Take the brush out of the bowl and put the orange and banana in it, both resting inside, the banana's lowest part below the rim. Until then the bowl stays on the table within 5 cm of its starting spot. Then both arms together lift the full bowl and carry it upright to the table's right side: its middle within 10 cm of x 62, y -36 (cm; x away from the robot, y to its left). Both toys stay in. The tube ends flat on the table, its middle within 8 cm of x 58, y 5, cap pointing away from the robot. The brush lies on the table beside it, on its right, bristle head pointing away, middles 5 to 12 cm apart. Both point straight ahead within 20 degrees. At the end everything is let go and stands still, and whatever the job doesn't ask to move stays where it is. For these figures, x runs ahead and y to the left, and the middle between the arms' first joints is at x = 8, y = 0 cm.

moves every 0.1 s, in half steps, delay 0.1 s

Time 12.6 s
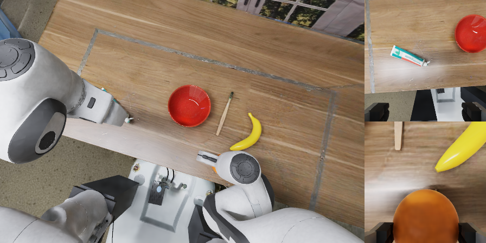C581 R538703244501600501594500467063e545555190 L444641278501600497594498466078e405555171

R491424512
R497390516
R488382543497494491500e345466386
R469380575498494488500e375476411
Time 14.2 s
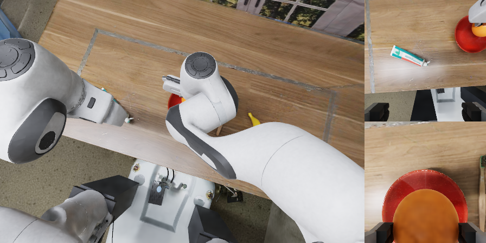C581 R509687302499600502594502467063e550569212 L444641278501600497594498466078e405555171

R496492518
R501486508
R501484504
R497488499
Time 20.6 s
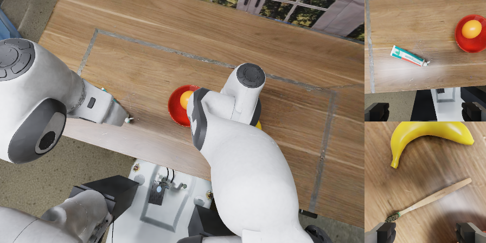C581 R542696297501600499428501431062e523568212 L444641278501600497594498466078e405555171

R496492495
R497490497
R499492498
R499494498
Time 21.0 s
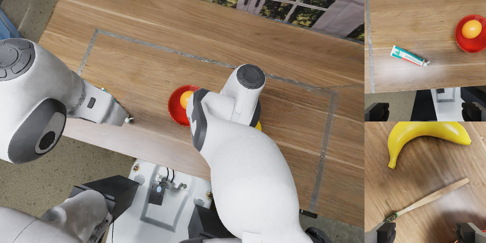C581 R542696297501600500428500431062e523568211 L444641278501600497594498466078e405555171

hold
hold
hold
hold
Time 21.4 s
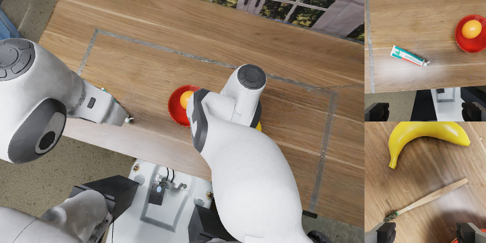C581 R542695296500600500428500430062e523567211 L444641278501600497594498466078e405555171

hold
R508502493500488500500
R515502484500474500500
R528502467500452500500
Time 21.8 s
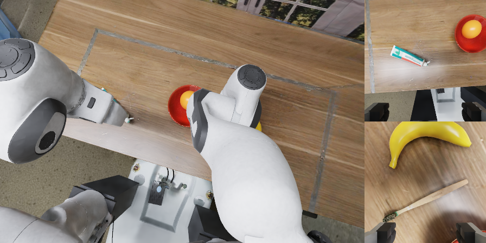C581 R542695296500600499431500428062e524567211 L444641278501600497594498466078e405555171

R540500456500434500500e522482479
R549496446503420501500e531476474
R552494443504412501500
R553494441504410501500
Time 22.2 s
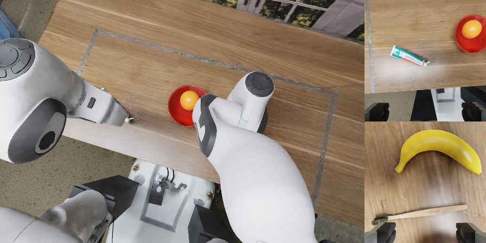C581 R547696290500600498458498409062e526565209 L444641278501600497594498466078e405555171

R553494439506408500500
R551494440506406498500
R549492440506404498500
R547492441506404498500
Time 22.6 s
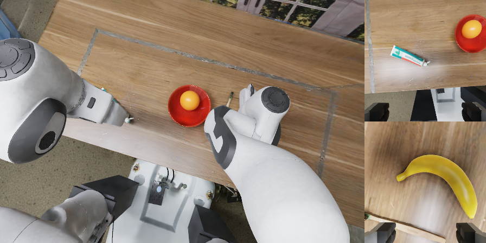C581 R555696280499600498503498400062e531562205 L444641278501600497594498466078e405555171

R547492441506402498500
R546492443506406498500
R546492445506408498500
R538492457506422498500
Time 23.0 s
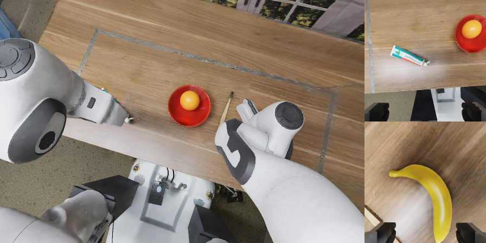C581 R563696271499600498549499413062e537559200 L444641278501600497594498466078e405555171

R530492466506436498500
R517494481505458496500
R508494493505476496500
R503496501505488496500
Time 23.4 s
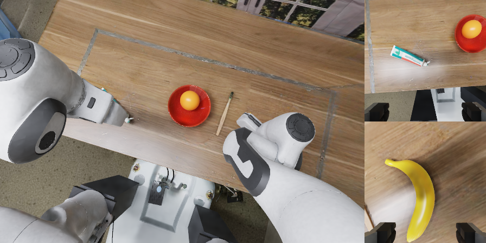C581 R567696265498600498572500431062e540557197 L444641278501600497594498466078e405555171

R502496506505492496500
R505498507505494496500
R506498506505496496500
R506498504
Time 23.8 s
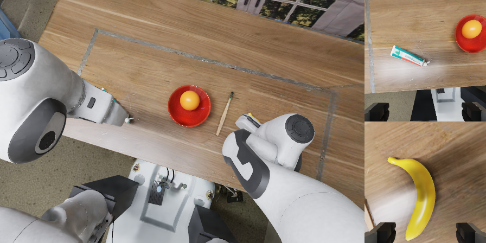C581 R567695265499600499575500434062e540557196 L444641278501600497594498466078e405555171

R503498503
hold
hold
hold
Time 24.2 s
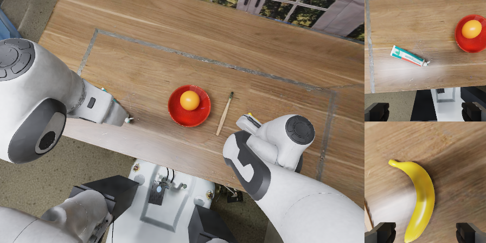C581 R568695266500600500576500435062e540557196 L444641278501600497594498466078e405555171

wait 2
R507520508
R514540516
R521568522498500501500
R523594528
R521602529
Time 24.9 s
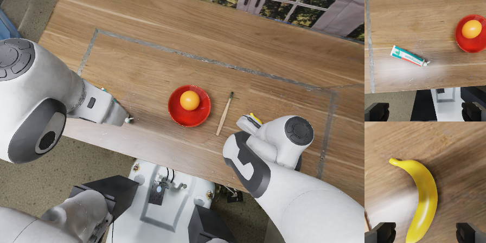C581 R568698266500600501576500435062e541559199 L444641278501600497594498466078e405555171

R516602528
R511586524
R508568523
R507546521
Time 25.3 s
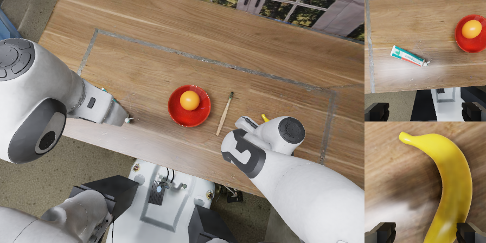C581 R570708267501600500576500435062e544565208 L444641278501600497594498466078e405555171

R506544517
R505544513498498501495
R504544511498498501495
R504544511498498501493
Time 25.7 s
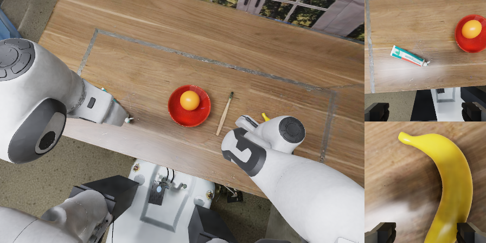C581 R570708268501600501576500434057e544565208 L444641278501600497594498466078e405555171

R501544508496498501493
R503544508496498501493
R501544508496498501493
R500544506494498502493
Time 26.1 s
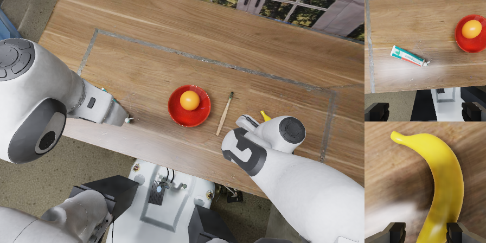C581 R571708269501600502576501435043e544565209 L444641278501600497594498466078e405555171

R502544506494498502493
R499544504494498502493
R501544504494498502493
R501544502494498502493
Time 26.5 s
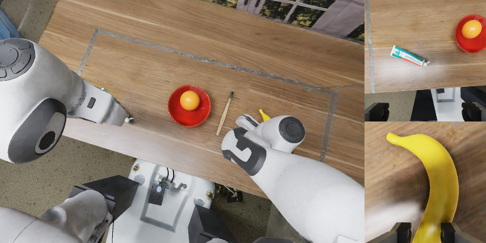C581 R571708269501600503576501435024e544565209 L444641278501600497594498466078e405555171

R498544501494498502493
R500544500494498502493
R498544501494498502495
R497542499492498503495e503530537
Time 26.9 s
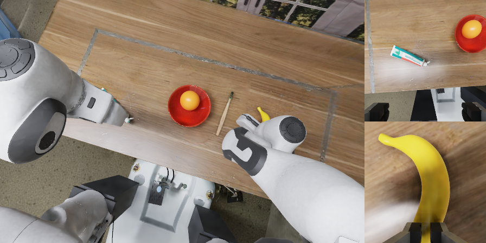C581 R571708269501600503576501435011e544565209 L444641278501600497594498466078e405555171

R499540498492498503495
R497540499492498503500
R497540499492498503500
R497538499492498503500
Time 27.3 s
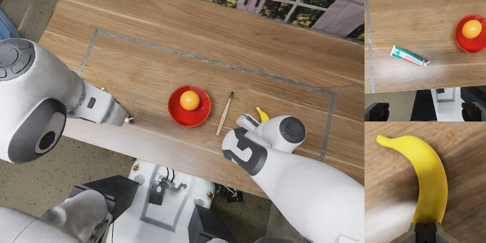C581 R571708269501600503576501434000e544565209 L444641278501600497594498466078e405555171

R497512499492498503500
R497486499492498503500
R467448508493512505500
R437412514494526506500
R387408530496548508500
R350418537496564508500
